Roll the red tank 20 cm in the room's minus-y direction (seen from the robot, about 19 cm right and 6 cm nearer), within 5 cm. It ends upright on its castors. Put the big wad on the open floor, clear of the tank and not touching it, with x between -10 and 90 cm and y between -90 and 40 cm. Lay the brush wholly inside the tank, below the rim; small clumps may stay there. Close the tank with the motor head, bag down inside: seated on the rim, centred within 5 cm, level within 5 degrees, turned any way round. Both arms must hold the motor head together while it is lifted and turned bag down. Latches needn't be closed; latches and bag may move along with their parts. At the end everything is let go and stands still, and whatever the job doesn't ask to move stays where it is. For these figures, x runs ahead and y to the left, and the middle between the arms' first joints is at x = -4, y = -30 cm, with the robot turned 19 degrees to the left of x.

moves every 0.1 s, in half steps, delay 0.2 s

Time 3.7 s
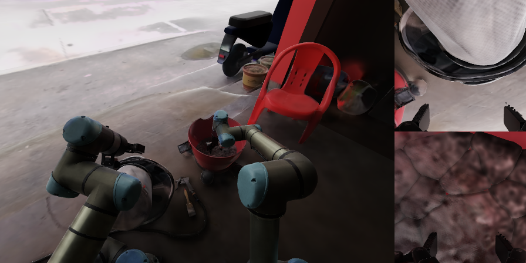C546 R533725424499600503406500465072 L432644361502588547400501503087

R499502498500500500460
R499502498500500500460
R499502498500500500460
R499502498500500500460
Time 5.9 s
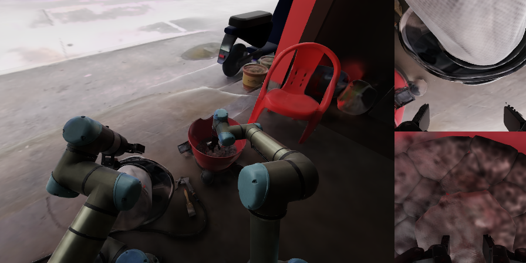C546 R533720424499600503406500465041 L432644361502588547400501503087

R500338503510500502490
R500338503508500504490
R501354476505498503490
R504368451503496500490
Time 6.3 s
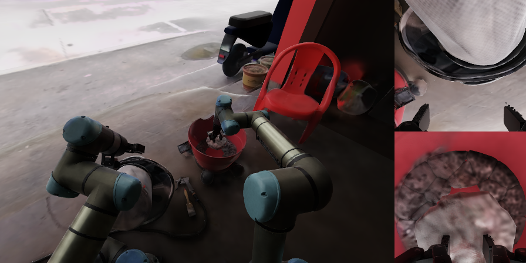C546 R532695424497600508406500465041 L432644361502588547400501503087

R506402403502490499490
R508426376500488500490
R509452349503486500490
R510464346503486500490
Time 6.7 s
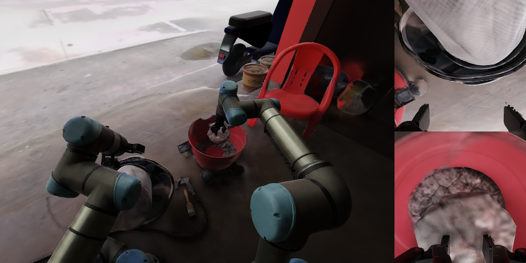C546 R533673413497600509408500461041 L432644361502588547400501503087

R510482343505484496490
R511496345503482497490
R510520346502482496490
R509534349500482497490
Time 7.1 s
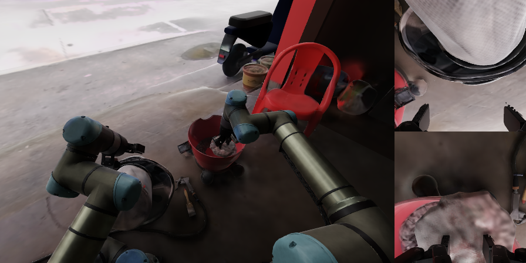C546 R535668386496599510412501453041 L432644361502588547400501503087

R510560359499484496490
R510572366499484496490
R511592376496486495490
R510598379495486497490
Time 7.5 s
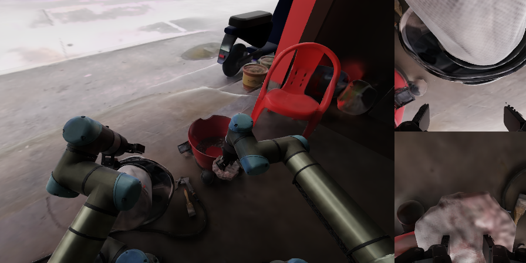C546 R537676359498600509417503444041 L432644361502588547400501503087

R511608386493486498490
R511610389493486498490
R510614394493486498490
R510616397493488498490
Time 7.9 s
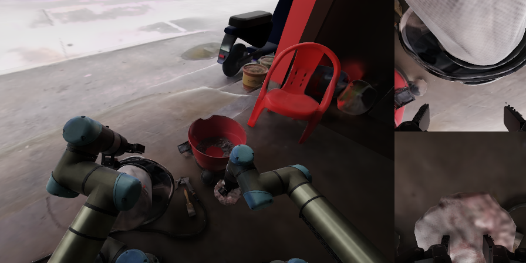C546 R539694337499600505423503437041 L432644361502588547400501503087

R509626413494490499490
R508634427494492499490
R505636455497494500490
R503632475
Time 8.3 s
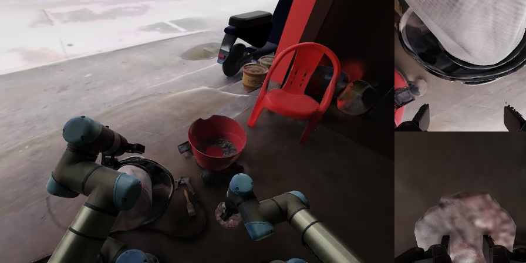C546 R541716320500600501427501431041 L432644361502588547400501503087

R501602494
R500576497
R500548500
R500542500
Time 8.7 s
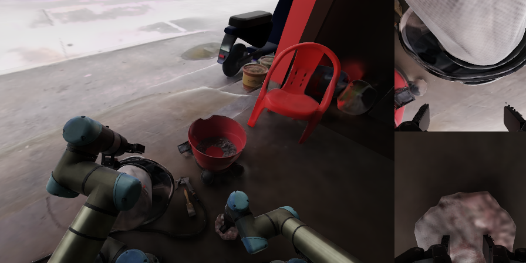C546 R541738315500600500429500430041 L432644361502588547400501503087

R500522500500500500529
R500510500500500500529
R502500499500500500529
R500500500500500500523
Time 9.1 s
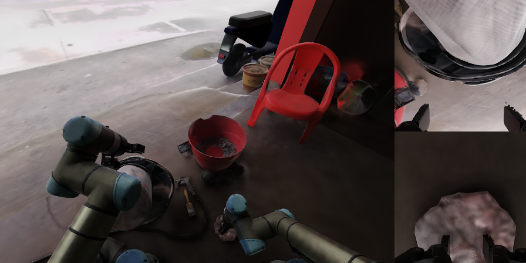C546 R541744315500600500429500430044 L432644361502588547400501503087

R500498500500500500511
hold
hold
hold
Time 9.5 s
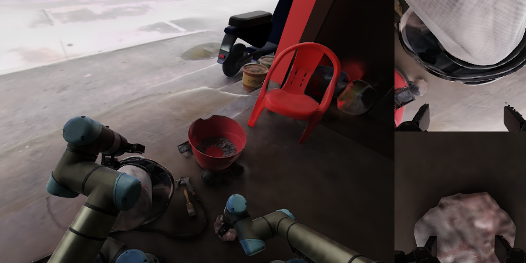C546 R541744315501600500429500430070 L432644361502588547400501503087

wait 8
R500478500
R500456500
R498422501500500500518
R500406500500500500518
